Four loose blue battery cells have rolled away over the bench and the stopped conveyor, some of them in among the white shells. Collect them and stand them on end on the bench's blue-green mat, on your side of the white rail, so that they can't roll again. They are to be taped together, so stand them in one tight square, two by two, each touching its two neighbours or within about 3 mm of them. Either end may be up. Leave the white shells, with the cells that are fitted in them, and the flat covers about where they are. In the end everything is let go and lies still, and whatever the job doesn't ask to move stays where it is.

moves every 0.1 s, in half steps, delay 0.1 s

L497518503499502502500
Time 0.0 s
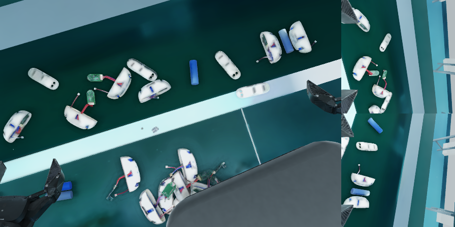C580 R584659306457560568584500554108e616612179 L427660258498559581600498504109e474621138

L493538504497502503500
L494556500485512515500e428470482
L497560497476522524500e395456481
L508562486466536532491
L511562476463540535491
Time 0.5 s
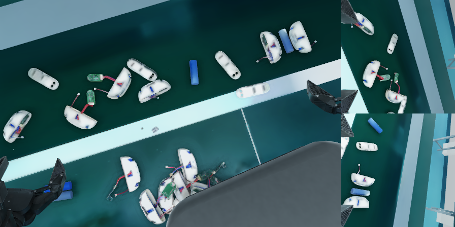C580 R584659306457560568584500554108e616612179 L425670258498567574599512492108e459615136

L518558468463544535477
L526556462462546531480
L527554456461548528470
L530552452461550526479
L531550451462552523471
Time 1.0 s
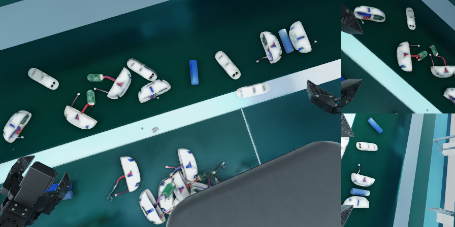C580 R584659306457560568584500554108e616612179 L427684250498587549580530449077e429601142

L531548451462554518479
L525546455463556514478
L520544460461556514487
L511538470466550511492
L508530479471544506500
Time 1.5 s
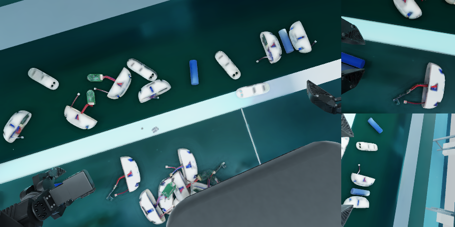C580 R584659306457560568584500554108e616612179 L433694240500598521545518413047e406590163

L502526484476536504500
L500522492480530503500
L499518496487518501500
L498514499494510500500
L497508497
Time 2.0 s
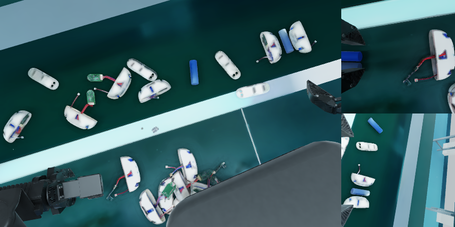C580 R584659306457560568584500554108e616612179 L435700237501600501516501401044e399588180

L499504498
L499502498
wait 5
L504506499500500500491
L508510502500500500491
L508516502500500500493
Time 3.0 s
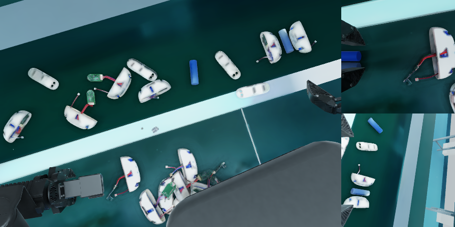C580 R584659306457560568584500554108e616612179 L435701237501600500515500401040e398588183

L506522502
L502524499
L498522499
L492514500499500502500
L488508499499500504500
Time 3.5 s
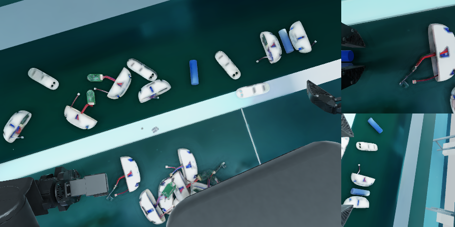C580 R584659306457560568584500554108e616612179 L436706237501600500515500401036e397588191

L484504499499500510500
L478502498498500514500
L480498496498502516500
L476496497496500520500
L478496498496500520500
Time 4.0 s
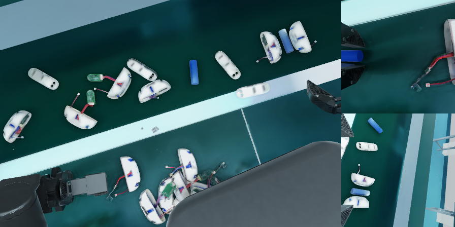C580 R584659306457560568584500554108e616612179 L430707236489599498516500401036e396589197

L478498498498502520500
L482500497498502516500
L487500496497502512500
L494498500
L502500501
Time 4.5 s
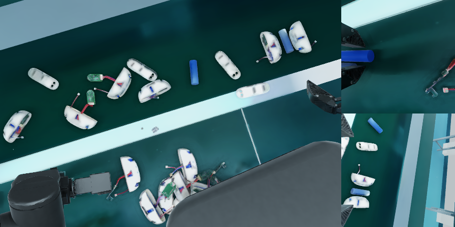C580 R584659306457560568584500554108e616612179 L425707235475597496515500401036e397591207

L503500503502500501477
L504500501501500498477
L502498501501500498483
L500498500500500500492
L499498502500500500492
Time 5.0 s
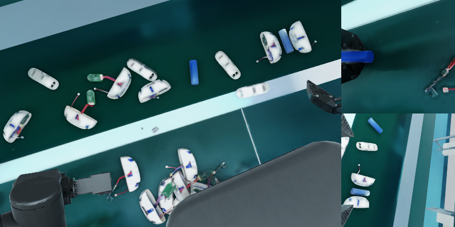C580 R584659306457560568584500554108e616612179 L425707235475597496515500401021e397592207

L501498502500500500492
hold
hold
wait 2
L502486501
L504472501
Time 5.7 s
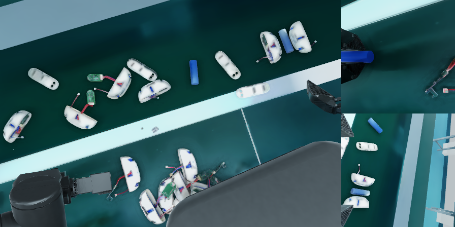C580 R584659306457560568584500554108e616612179 L425707236475597496515500401021e397592207

L509458507500502494490
L515450506498502487490
L521448512497502480490
L526448518496504476490
L533450522497504474490
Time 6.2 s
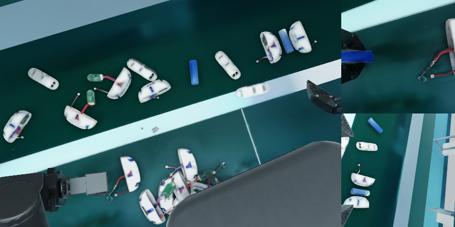C580 R584659306457560568584500554108e616612179 L429697235484598493513495401021e396584200

L541452524499504473490e521546390
L556452530500504471490e527568404
L565454521496500470490e512532464
L581454538499506468490
L576458540501506473490
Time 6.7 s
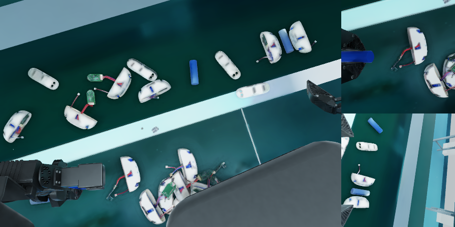C580 R584659306457560568584500554108e616612179 L445684239513598487506486401021e400592180

L588464540500506471490e528610498
L616468546500506463490
L627476551500506463490
L638482550501506461490
L644492549499506458490
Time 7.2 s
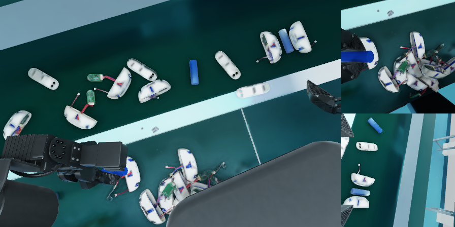C580 R584659306457560568584500554108e616612179 L472676248540590483496484401021e408615184

L643500547499506460490e555586563
L643512545499506458490e559574556
L640520542500506456490
L633536538499506454490
L625544536499504454490
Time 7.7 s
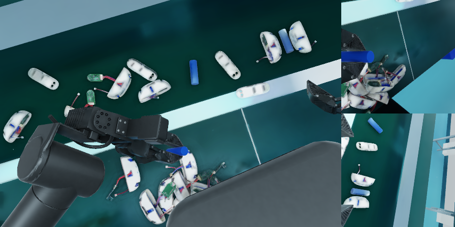C580 R584659306457560568584500554108e616612179 L508678259570569481484488402021e424637196

L604554528499502454490
L588558521499502454490
L556556514499502460490
L539548509499500466490
L521540506499498475490
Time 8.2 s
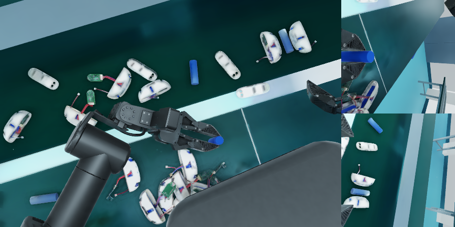C580 R584659306457560568584500554108e616612179 L531690265591537479478497402021e441648201

L513534504499498481490
L505522504499500489490
L503516503
L501506504
hold
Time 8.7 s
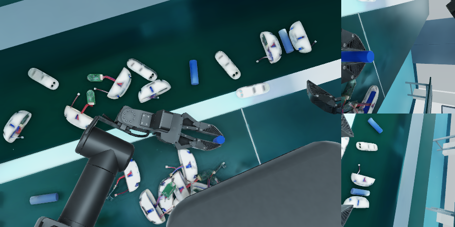C580 R584659306457560568584500554108e616612179 L533696266594526479478499402021e447650204

hold
hold
L502504499
L502508499
L502510499
L500510500
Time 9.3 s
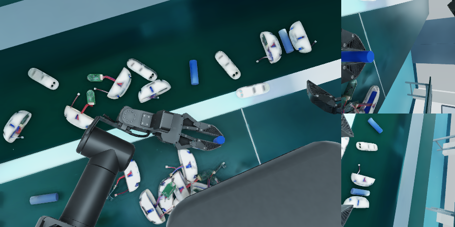C580 R584659306457560568584500554108e616612179 L533697266594525479478499402021e448650205

L499508502
L499506502
L502504501500500500514
L500502500500500500509
L500500500500500500506
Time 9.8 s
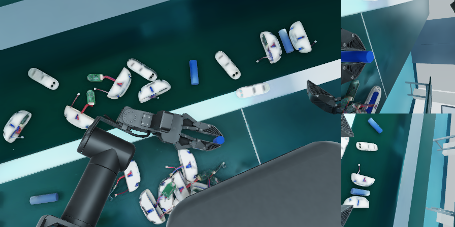C580 R584659306457560568584500554108e616612179 L533698266594525479478499402025e448651206

hold
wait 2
L480496505
L462492508
L433478510502500509500
L418466510501500517500
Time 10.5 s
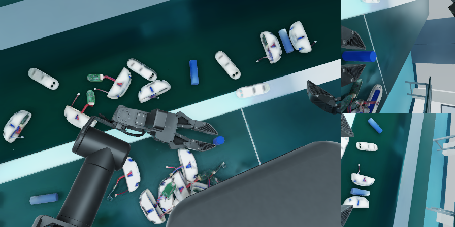C580 R584659306457560568584500554108e616612179 L528697267594526478478498402029e445649205

L405448504499500531500
L404438495499502539500
L399430484500502544500
L396432479500502544500
L390434469501500546500
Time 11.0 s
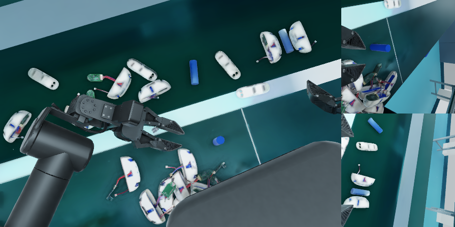C580 R584659306457560568584500554108e616612179 L504684265582553477480489403029e425638199

L386438463503500547500
L382448454501500546506
L381460450501498546506
L380474445502496544507
L380484441502496544505
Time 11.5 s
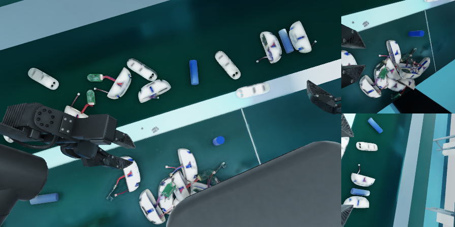C580 R584659306457560568584500554108e616612179 L474672255554582479487483402033e406613191

L380500439501496546505e449318469
L381512437501498546500
L382528433501496548505
L382540431502496551500e509344534
L399552432501496548500e507428527
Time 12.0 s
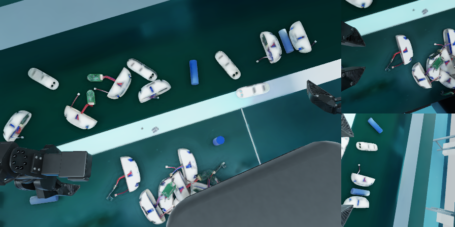C580 R584659306457560568584500554108e616612179 L443674242517597486500486401040e397571188

L411558439501494546500
L443556451503494534500
L466552459501496525500
L478544469500498521500
L485540471501496519500
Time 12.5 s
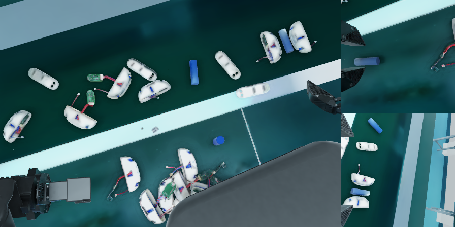C580 R584659306457560568584500554108e616612179 L423687233482598491508492401042e396570193

L489538474501496519500
L491540473501496517500
L490540476501498517500
L493538481501498517500
L498534485500498515500
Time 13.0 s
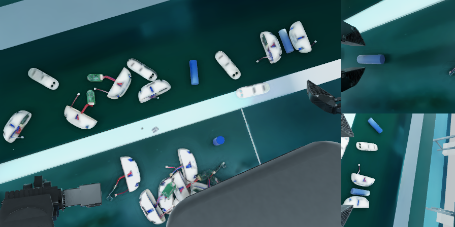C580 R584659306457560568584500554108e616612179 L418694230465594495512499401042e396585200

L499532487499500510500
L496526484498500508500
L495522482e506534479
L498514487
L500506494
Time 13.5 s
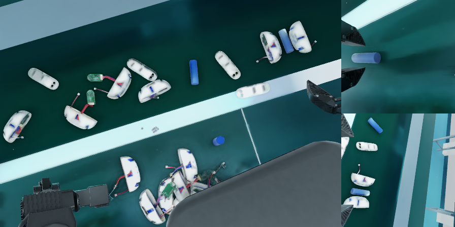C580 R584659306457560568584500554108e616612179 L417700229459591495512500401042e398597203

hold
hold
hold
L498506499502498501495
L496512499502498501495
L495518496
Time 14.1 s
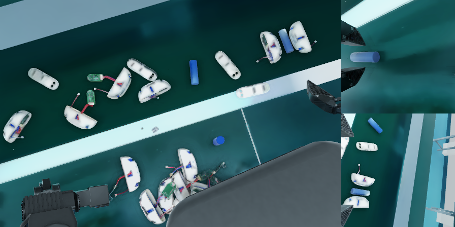C580 R584659306457560568584500554108e616612179 L417701229458591495513501401040e398598202

L494522498
L496520499
L497518497e505516483
L499514498e504514480
L498510493
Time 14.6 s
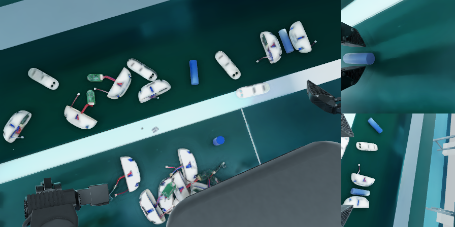C580 R584659306457560568584500554108e616612179 L416706229458591496513501401038e399600200

L501504498498500499476
L501502498500500500476
L500502500500500500481
L500500500500500500492
L500500500500500500493
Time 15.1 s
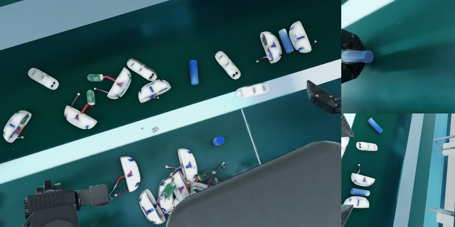C580 R584659306457560568584500554108e616612179 L416706228458591495513501401021e399600198

L500500500500500500493
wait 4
L502484501
L504468501499500498490
L517452507496502486490
L527442514494502476490
L546434528495502465490
L561430540496504457490
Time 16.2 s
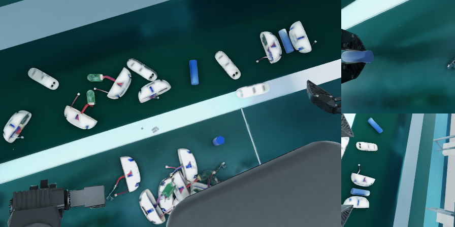C580 R584659306457560568584500554108e616612179 L421697228470595490511493401021e398593190

L580434554498506456490
L590438563499506458490
L604452565499508460490
L610460567500508463490
L614470566500508465490
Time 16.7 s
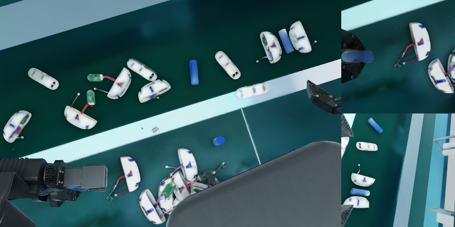C580 R584659306457560568584500554108e616612179 L445684239509598484502484401021e397586187

L617478564500506465490
L623488564500506463490
L628496563500506463490
L631506560499506460490
L632512556499506458490
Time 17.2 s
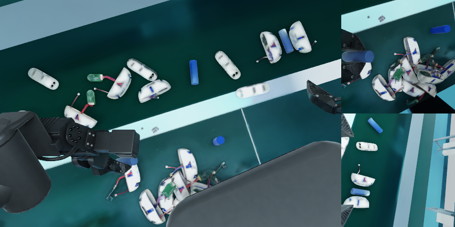C580 R584659306457560568584500554108e616612179 L477681254541589482490484402021e397589211

L629522551500504456490
L628530549501504454490
L616540539499504452490
L605544532499504452490
L579546521499500458490
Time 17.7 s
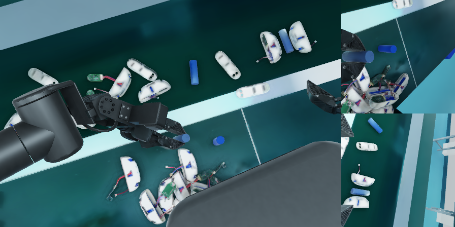C580 R584659306457560568584500554108e616612179 L509686267573565480480492402021e406604229

L563542512500500463490
L543538504500500471490e542558512
L534534499500500477490
L521524498499498487490
L516520494
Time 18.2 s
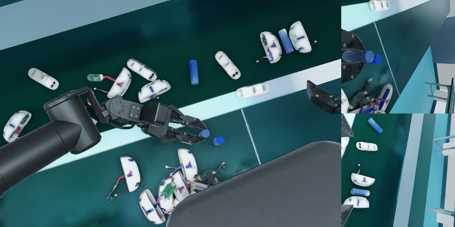C580 R584659306457560568584500554108e616612179 L523695270588543480478499402021e417620233

L509506498
L504502499
hold
hold
L507502498
L511506497
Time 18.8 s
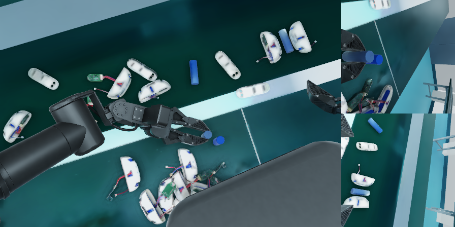C580 R584659306457560568584500554108e616612179 L524696269589542480479499402021e418622233

L514508496
L514510496
L514508496
L512508495
L507506496
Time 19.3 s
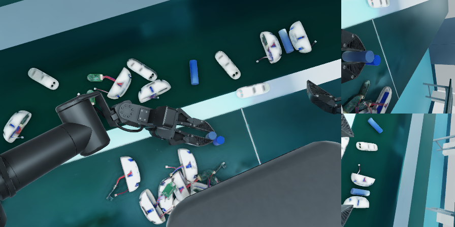C580 R584659306457560568584500554108e616612179 L527698269589542480479500402021e420623234

L503506497
L501506498
L501506498
L501504498500500500514
L501502498500500500509
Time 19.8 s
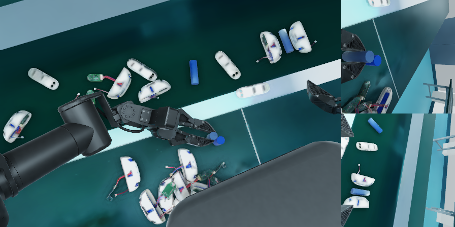C580 R584659306457560568584500554108e617612179 L528699269589542480479499402021e421624234

L501500498500500500507
hold
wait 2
R500500500498496493500 L481494501
R500498500498490485500 L463486506
R500486508497480474500e581472552 L438468514498486508500
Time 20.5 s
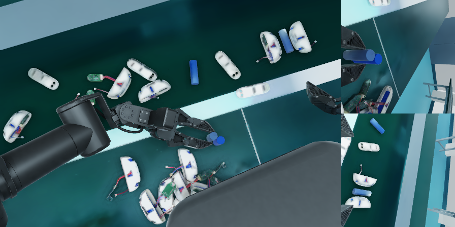C580 R584660306457562566583498555108e620612182 L526698268589542480478499402028e419622232

R501484513493474467500e604470582 L427450515496476513500
R503476526491466458500 L414432509495466519500
R501468542492462456500 L412422504493458523500
R500470560495458459493 L402414495492454521500
R499480570494458461493 L397410489495454519500
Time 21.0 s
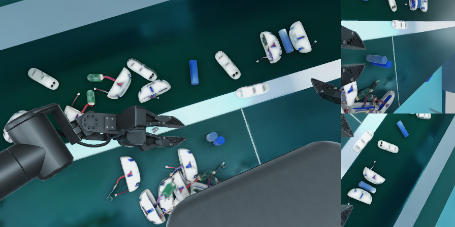C580 R585656311464580549562481576108e642606209 L505685270583555502508491401028e403605215

R502510573488458463489 L387418489495452517505
R498530579485454465492e527392676 L385422488498452516505
R503570571481452465490e501400658 L377434486498450514507
R506596566479452465493 L376438483499448512505
R507622548476454468493 L371452480501446511506
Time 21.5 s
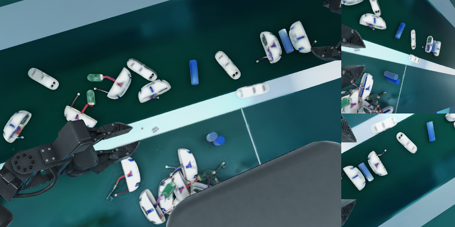C580 R584660329474592530524476594096e652587248 L479669267569566530547490412033e398585183

R507632541477454473495 L371458480502444509500
R509626526477458479500 L371470478502440507506
R510612515480464482500 L373476478507440506500e585470393
R510590507484472485500 L386488476510438503500e585486408
R508574500485476487500 L397494483513434499500
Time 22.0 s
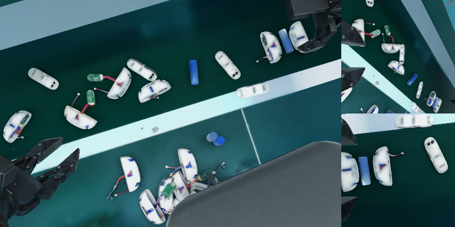C580 R584691340488599504480493598089e638579280 L443660261536569562588497452041e416570150

R507550498491486493500 L429500486511442497500
R505532497495494496500 L451502488514450496500
R505516497 L475500493514460496500
R501506498 L483502495512466495500
L496500501509480496500
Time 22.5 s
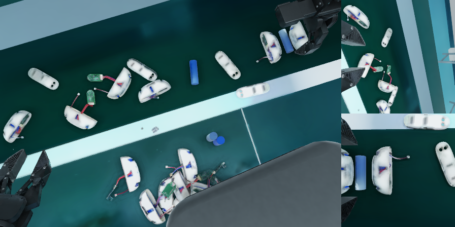C580 R585700340493600498471500596089e631580287 L427660258504561579600499497042e429571138

L500500500505490497500
hold
L499496502
L499496504
L499496504
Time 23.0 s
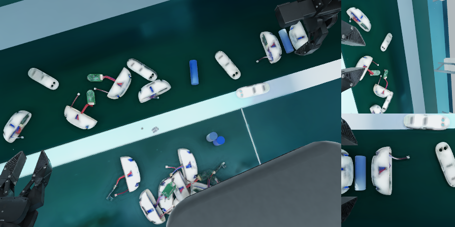C580 R585700340493600498471500596089e631581288 L427660257499559581600497503042e431572136

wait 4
R500508500
R500514500
R498524499
R496530499
R497530497
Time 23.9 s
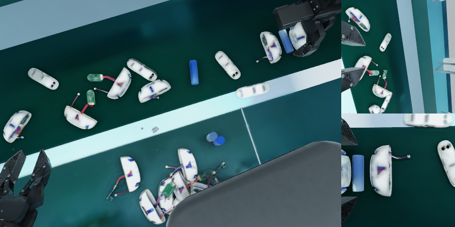C580 R585703340493600498471500596089e630582289 L427660258499559581600497504042e431572136

R497528497
R498520499
R496514501
R495506503502500501472
R495502503502498501472
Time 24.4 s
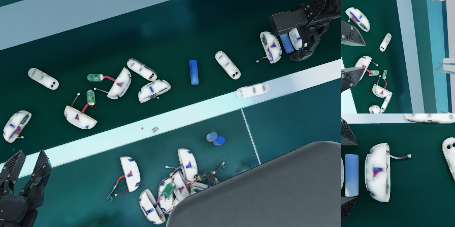C580 R585709339493600497471501596086e628584291 L427660258499559581600497504042e431572136

R498498501502500501478
R498498501500500500492
R498498501499500502493
R498498501499500502493
R499498502500500500493
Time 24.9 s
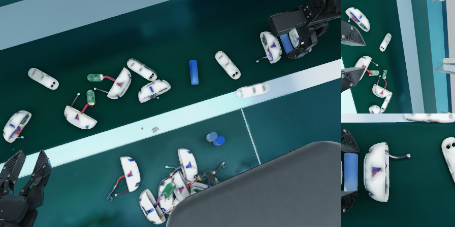C580 R585709339493600498471500596068e627584291 L427660258499559581600497504042e431572136

hold
hold
hold
R500480500500500500489
R500460500
R503434488
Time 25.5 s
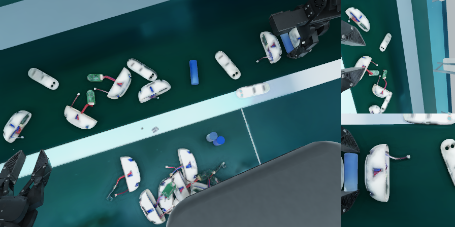C580 R585707339493600497471501596068e629583289 L427660258499559581600497504042e431572136

R508418473
R517434434
R524456403
R530490371
R529508369
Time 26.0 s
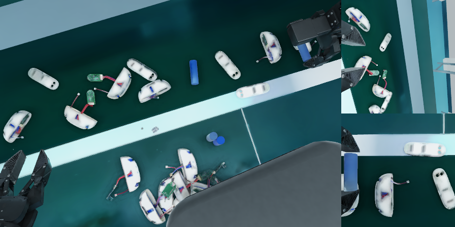C580 R589693327494600498471500596068e641580275 L427660258499558581600497504042e431572136

R531526363
R531536361
R529544375
R525548391
R518550424
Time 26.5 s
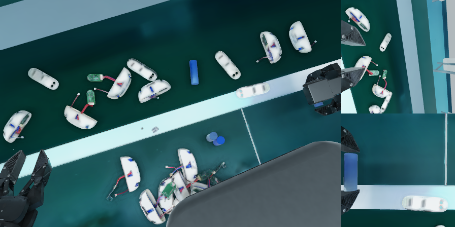C580 R597700295493600499471499596068e652587246 L427660258499558581600497504042e431572136

R511552447
R507540475
R504528485
R499514496
R499508498
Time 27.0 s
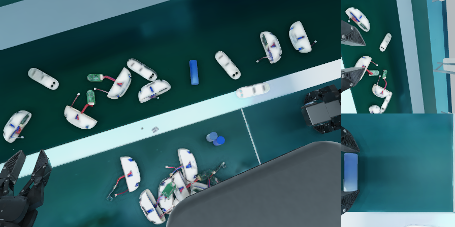C580 R599709286493600498471500596068e652587245 L427660258499558581600497504042e431572136

R500506500500500500516
R500504500500500500516
R500502500500500500513
R501500498500500500505
hold
